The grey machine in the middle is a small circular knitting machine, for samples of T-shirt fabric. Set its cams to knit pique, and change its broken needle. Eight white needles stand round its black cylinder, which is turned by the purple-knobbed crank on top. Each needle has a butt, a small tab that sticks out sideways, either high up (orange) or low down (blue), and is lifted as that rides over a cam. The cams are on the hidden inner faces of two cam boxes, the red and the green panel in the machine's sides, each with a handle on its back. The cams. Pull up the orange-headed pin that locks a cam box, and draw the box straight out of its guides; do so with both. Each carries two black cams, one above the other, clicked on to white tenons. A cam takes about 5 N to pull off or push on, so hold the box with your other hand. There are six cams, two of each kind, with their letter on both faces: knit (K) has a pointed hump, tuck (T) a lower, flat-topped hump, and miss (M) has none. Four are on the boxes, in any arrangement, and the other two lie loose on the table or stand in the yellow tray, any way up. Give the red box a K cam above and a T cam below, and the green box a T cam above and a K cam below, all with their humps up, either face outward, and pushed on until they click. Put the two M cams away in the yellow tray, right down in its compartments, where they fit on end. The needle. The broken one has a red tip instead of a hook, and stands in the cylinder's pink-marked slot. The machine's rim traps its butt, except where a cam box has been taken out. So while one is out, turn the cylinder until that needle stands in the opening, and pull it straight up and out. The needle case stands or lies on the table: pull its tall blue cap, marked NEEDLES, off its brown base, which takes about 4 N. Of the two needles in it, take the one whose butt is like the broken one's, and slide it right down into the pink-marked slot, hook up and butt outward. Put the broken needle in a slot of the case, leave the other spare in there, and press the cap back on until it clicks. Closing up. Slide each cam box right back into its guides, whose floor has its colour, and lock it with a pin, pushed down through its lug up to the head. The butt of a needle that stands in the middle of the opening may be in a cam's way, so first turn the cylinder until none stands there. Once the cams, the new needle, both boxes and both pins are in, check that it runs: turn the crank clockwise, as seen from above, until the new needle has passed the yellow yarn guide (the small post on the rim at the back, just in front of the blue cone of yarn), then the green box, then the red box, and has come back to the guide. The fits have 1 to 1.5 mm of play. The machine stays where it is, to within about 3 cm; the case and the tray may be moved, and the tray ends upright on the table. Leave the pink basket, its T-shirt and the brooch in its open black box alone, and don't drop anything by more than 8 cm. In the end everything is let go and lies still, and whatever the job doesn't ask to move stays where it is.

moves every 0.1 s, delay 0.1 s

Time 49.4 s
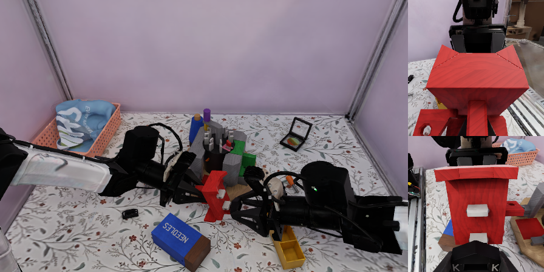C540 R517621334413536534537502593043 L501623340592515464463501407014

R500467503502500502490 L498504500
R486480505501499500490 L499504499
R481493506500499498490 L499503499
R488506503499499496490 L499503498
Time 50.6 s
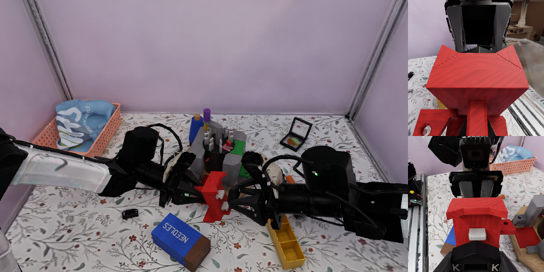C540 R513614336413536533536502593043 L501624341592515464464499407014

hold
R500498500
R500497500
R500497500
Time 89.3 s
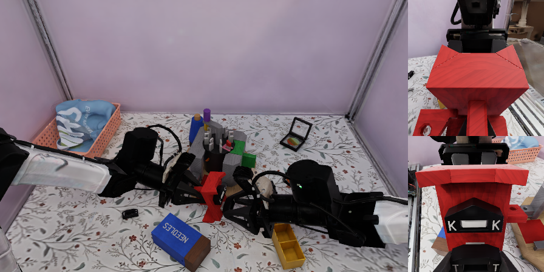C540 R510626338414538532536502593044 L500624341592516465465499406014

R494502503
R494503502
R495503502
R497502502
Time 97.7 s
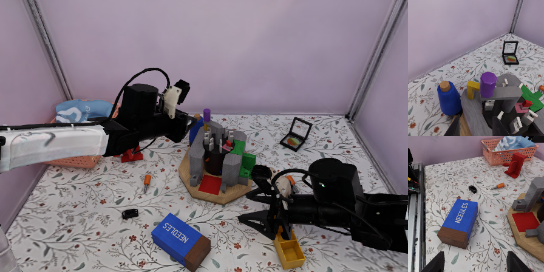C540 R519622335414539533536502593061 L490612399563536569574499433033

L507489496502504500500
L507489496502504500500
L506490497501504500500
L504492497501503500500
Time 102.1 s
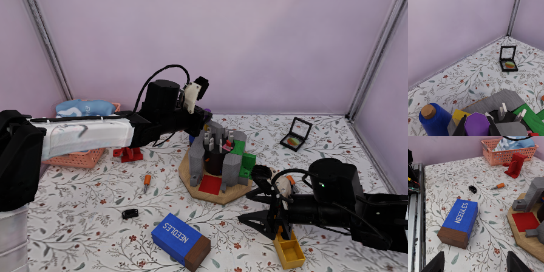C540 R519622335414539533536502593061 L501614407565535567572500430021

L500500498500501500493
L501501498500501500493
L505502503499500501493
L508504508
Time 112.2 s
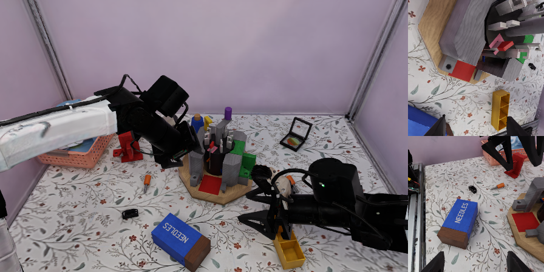C540 R519622335414539533536502593061 L490623369545585528584449521062

L474545441459468512500
L472543440460468514500
L474539443463468514500
L476535446466469514500
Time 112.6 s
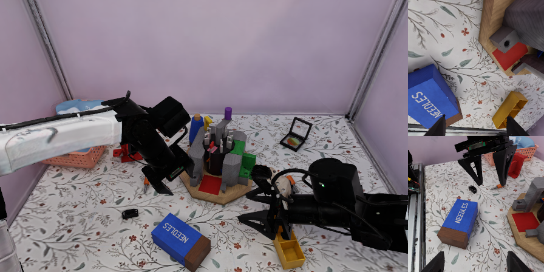C540 R519622335414539533536502593061 L482636355530595507572472563062

L480538452473477514500
L483542456478486514500
L488533465484494511500
L494522475488498507500
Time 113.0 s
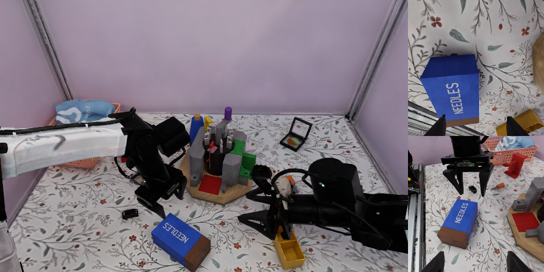C540 R519622335414539533536502593061 L476645346520598495560491580062

L498513483491500505500
L499511485492500504500
L498512485492501504500
L498511485492501504500
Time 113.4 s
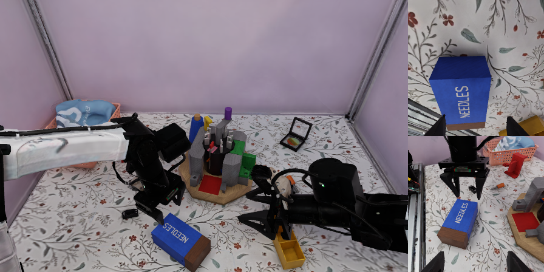C540 R519622335414539533536502593061 L476645345520598495559492581062

L498511486492502504500
L497509489494501504500
L496505493496501503500
L497500496
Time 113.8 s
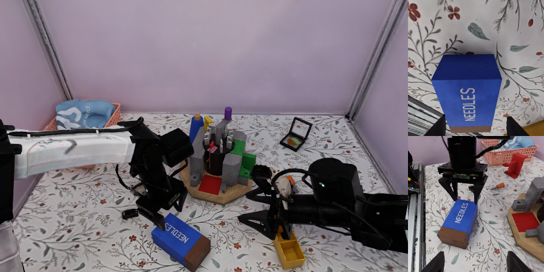C540 R519622335414539533536502593061 L477649343518598489560498580062

L498498498
hold
hold
L501498501
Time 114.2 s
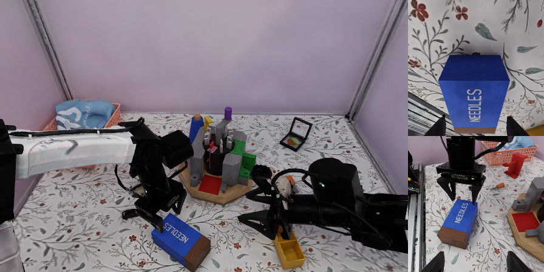C540 R519622335414539533536502593061 L476649342517598487560500580062

L501498502
L501498502
L501498502
L501498502
L501498502
L501499502
L501498502
L501498502
L501499502
L501498502
L501498502
L507509501502499497533
L513519501503499495533
L513527498502499496520
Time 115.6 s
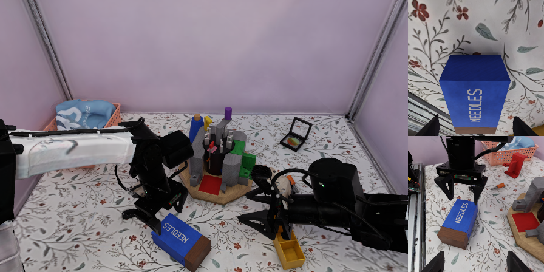C540 R519622335414539533536502593061 L476649342517598488560499580084

L509531495
L504531493499499501500
L499532492497499503500
L497527493497499504500
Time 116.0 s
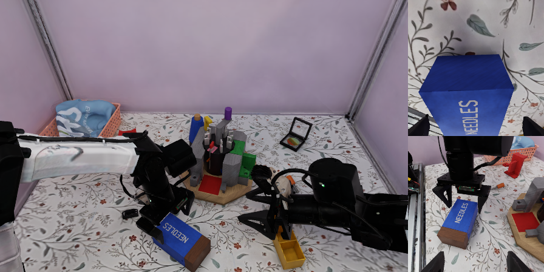C540 R519622335414539533536502593061 L479656341520597489561496579094

L496520494498499503500
L497513496498498502500
L497511496
L497510496498498502500
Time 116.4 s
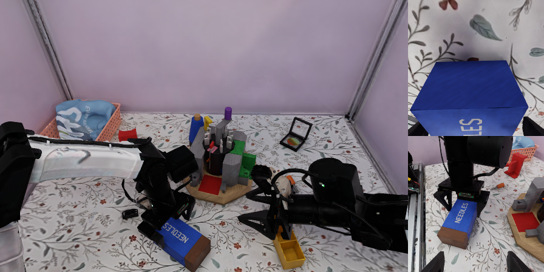C540 R519622335414539533536502593061 L479658340519598489561498579094

L496511496498498502500
L496510496
L497508497
L499504498
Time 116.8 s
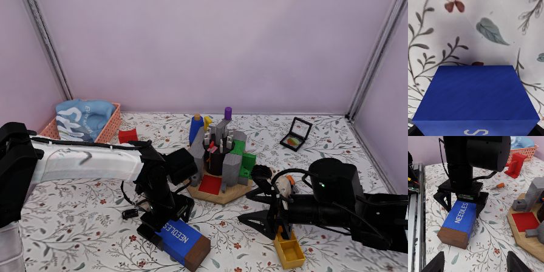C540 R519622335414539533536502593061 L478660339517598487559500580094

hold
hold
hold
hold
R500500500500500500523 L499499500500501500460
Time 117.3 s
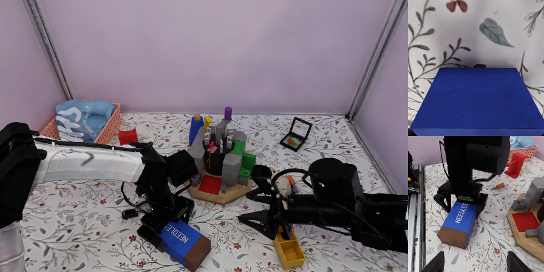C540 R519622335414539533536502593061 L478661339517598487559500581094

R500500500500500500523 L500499500500501500460
R500500500500500500514 L500499500500501500460
L499499500500501500460
L500499500500501500460
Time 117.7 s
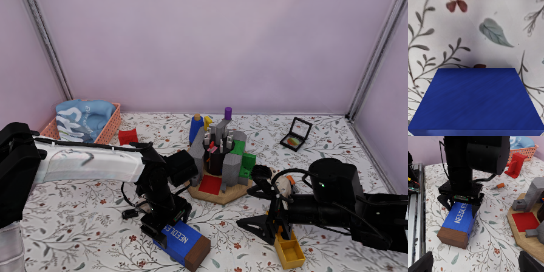C540 R519622335414539533536502593084 L478661339517598488559500581071

L500499500500500500460
R507492512503517501500 L497481500501503501490
R515484524507534502500 L494464500502506502490
R518474521508539506500 L511448513513514494490
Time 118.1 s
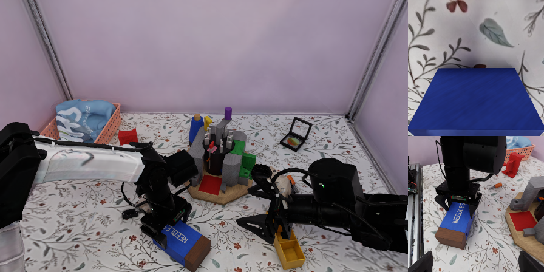C540 R519622336418539541544499590084 L477660339515598487560502580071

R520465515509539509500 L532435528524522483490
R515455505509530515500 L541438533532528477490
R509448495508523519500 L542444534536530476490
R500461500506515515500 L540450532538530478490
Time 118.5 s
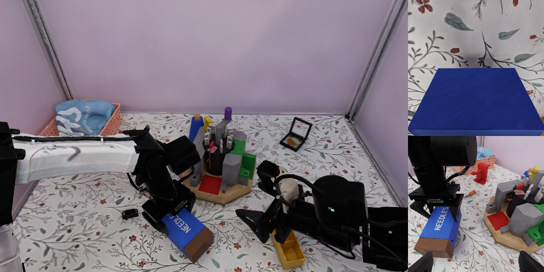C540 R521614335429529564566496575084 L484648344526597500574480564071

R493475507504511510500 L538453531540530479490
R494486512502508506500 L535453529541529481490
R496493509501505504500 L535448528543528481490
R500491505501503504500 L536438528546526481490
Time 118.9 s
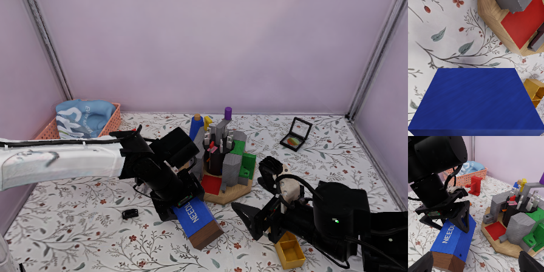C540 R519611336432524569571497571084 L491641349541589518583455532071

R501488504501503505500 L537431527548525481490
R501489504501502504500 L535423525550522481490
R501489503501502504500 L532418524551520481490
R500490503501502504500 L527413522553517481490
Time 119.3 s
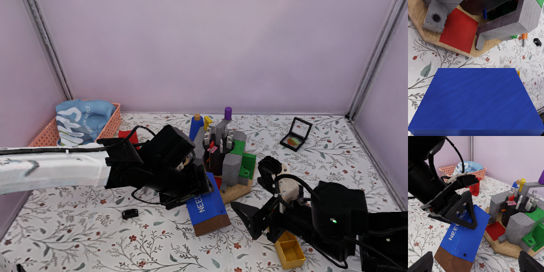C540 R519610336432523570571498570084 L498631352557574536581442493071

R500491502500502503500 L523407519554515481490
R500494502 L518400515555512482490
R501498501 L513394512556510481490
R501502500 L506402505549507482490
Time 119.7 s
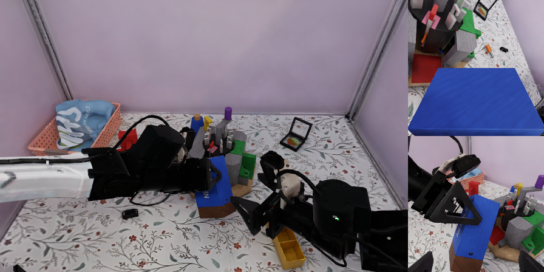C540 R519607337433520571573500569084 L501619354568555549573445460071

R501503500 L500412499542505482490
R501503499 L499429499530502485490
R501503499 L500441501521500486490
R501503499 L501450505515499487490
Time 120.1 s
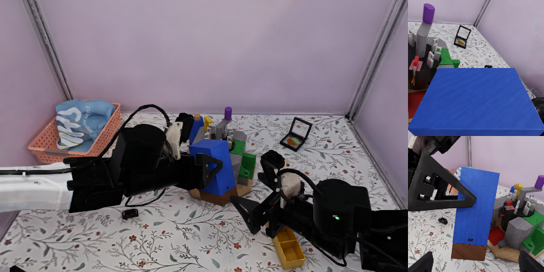C540 R519607337433520571573500569084 L502606353575534556566456439071

R501503499 L501456505512498487490
R501503499 L500458504511499487490
R501503499 L500459504510498488490
R501503500 L500461503509499488490
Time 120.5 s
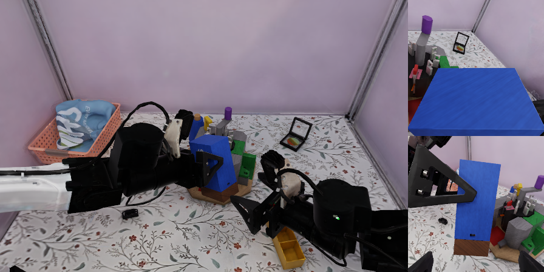C540 R519607337433520571573500569084 L502604354576530558565458437071

R500503500 L500466503507499489490
R500503500 L502474502505500491490
R500502500 L503484501503500494490
R500502500 L503493501
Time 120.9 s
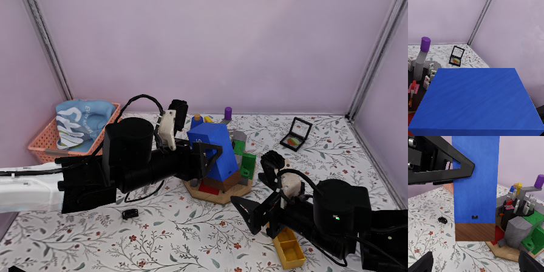C540 R519607337433521571573500569084 L501596354577520560562456435071

L502497501
hold
hold
L501502500
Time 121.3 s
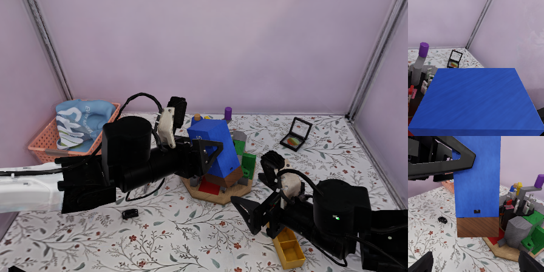C540 R519607337433521571573500568084 L502595354578519560562456435071

L501502500
L501502500
L502502500
L502502500
L501502500
L501502500
hold
L501502499
L501501500
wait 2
R492501507
R484501515
R480502519
R478494518
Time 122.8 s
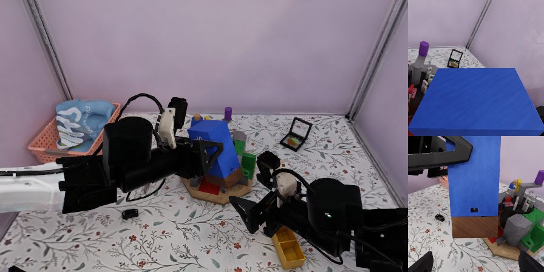C540 R518613341435526572574498567084 L502595354577519560562456435071

R479484514503498505500
R480479513504498507500
R481482513504499505500
R482487514503499504500
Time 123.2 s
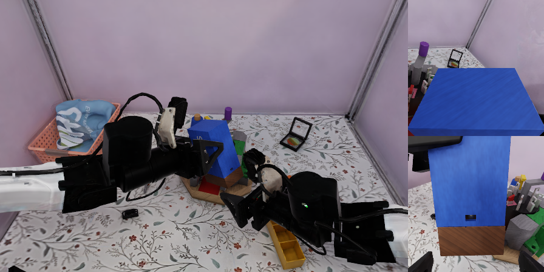C540 R514614345435526572574499567084 L502595354577519560562456435071

R486486510503499503500
R489483506503499504500
R491481502503499504500
R492480502504499505500
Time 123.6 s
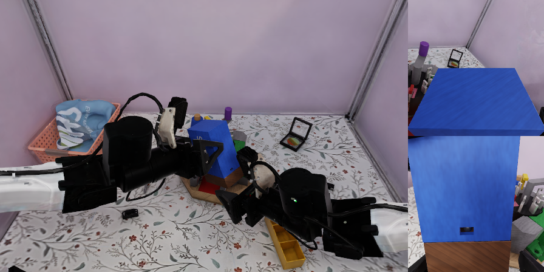C540 R512616347436527572574499567084 L502595354577519560562456435071

R492481502503499504500
R493482501503499504500
R494485501503499503500
R496491500
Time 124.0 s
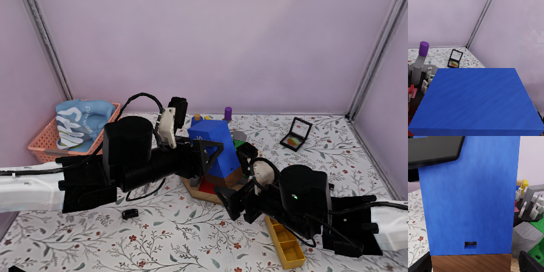C540 R511611347434523572574500567084 L502595354577519560562456435071

R498498500
hold
hold
hold
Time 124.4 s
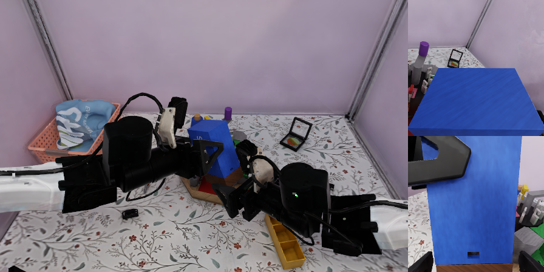C540 R510611348434522572574499568084 L502595354577519560562456435071

hold
hold
R500499500500500500460
R500499500500500500460
R500500499500500500460
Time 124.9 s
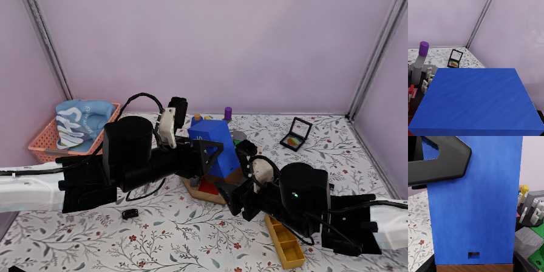C540 R510611347434522571573499568052 L502595355577519560562456435071

R501500500500500500460
R501500500500500500460
R501500501500501500460
R501505499499500498490 L499495502501499499490
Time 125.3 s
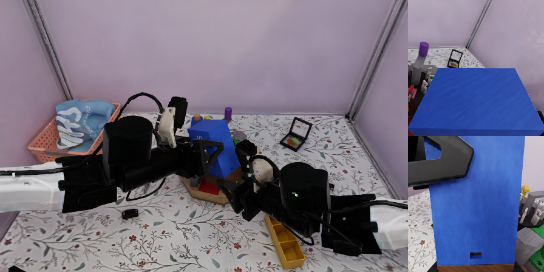C540 R510611347434522571573499568052 L502595355577519560562456435071

R502510499498500497490 L497490504501498498490
R503513499498500495490 L496485505502498497490
R504516498497500494490 L496480504503498495490
R504519498497500493490 L496479504503499495490
R504522498496500493490 L495477505503499495490
R505522498496500492490 L493472506503499495490
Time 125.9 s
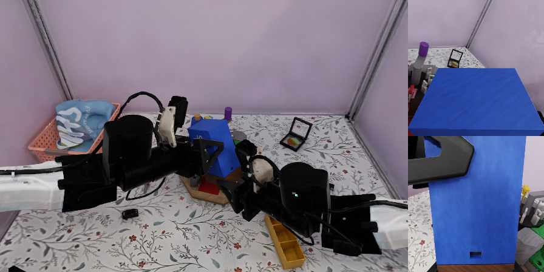C540 R510611347434522571573499568052 L502594355577519560562456435071

R505522498496500492490 L492470506503499495490
R504522498496500493490 L491469506503499495490
R503520497497499494490 L491469505503499495490
R502512498498500497490 L489482503500500500490
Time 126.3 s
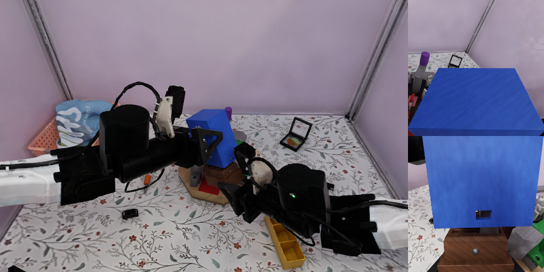C540 R511614347435526571573497568052 L500587357577515562562455435071

R501507499499500499490 L491494499498503504490
R501502500500500501490 L490493500496504507490
R500496501501500503490 L487489502495505508490
R500492501501500504490 L485481506496504507490
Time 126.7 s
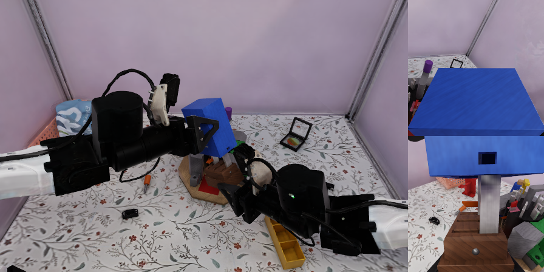C540 R511614347435526571573497568052 L499582359577518562562455436071

R499490500502500505490 L484481506496503506490
R499489500502500505490 L488491502497503507490
R499489500502500504490 L490498501497503506490
R499490500501500504490 L492502501498502506490
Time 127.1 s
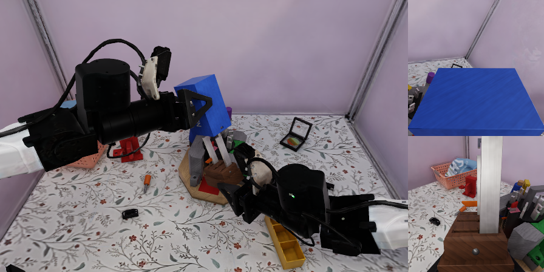C540 R511613347435526571573498568052 L496572361578517560560454435071

R499490500501500504490 L491503504499500505490
R499490500502500504490 L492502504499500505490
R499490501502500504490 L493502504500500505490
R499490501502500504490 L493503504500500505490
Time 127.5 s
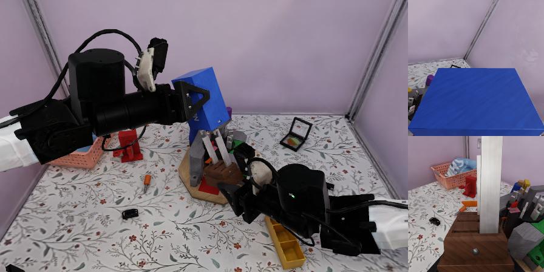C540 R511613347435526571573498568052 L495569362578517560560454435071

R499490501501500504490 L494505505500499505490
R499491500501500504490 L494506506499499505490
R500492500501500503490 L495507505499499505490
R500493500501500503490 L495510505499499505490
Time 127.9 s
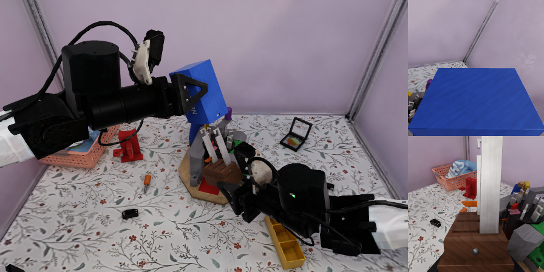C540 R510613347434525571573498568052 L494565363578515560559454434071

R500495500 L497514504499499506490
R501496499 L497517504498500506490
R501498499 L497517504498500506490
L497517504498500506490
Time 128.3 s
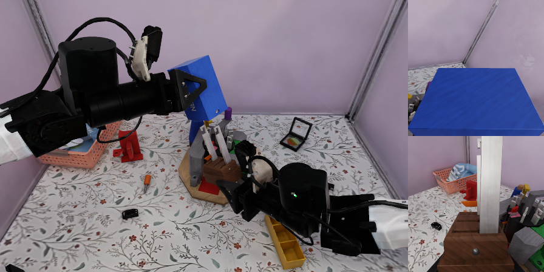C540 R510611348434522571573499568052 L493564363578515560559454434071

L498516503499499506490
L500513502499500504490
R501502500 L500511501499500503490
R501502500 L501509501
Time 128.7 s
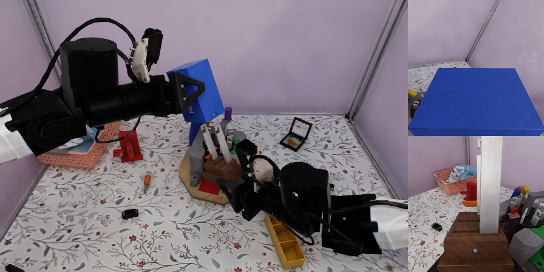C540 R510610348434522572573499568052 L493566364578517561561455435071

R501502500 L501508501
R501502500 L501508501
R501502500 L501507501
R500502500 L500505501
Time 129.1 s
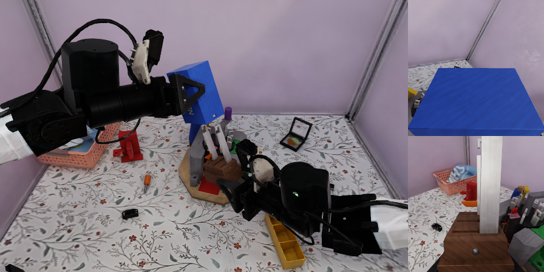C540 R510610347434522572573500568052 L493568364577519560562456435071

R500503500
R500503500
R500503500
R500503500
R500503500
R500503500
R501502500
R500502500
R501502500
R500502500
R501502500
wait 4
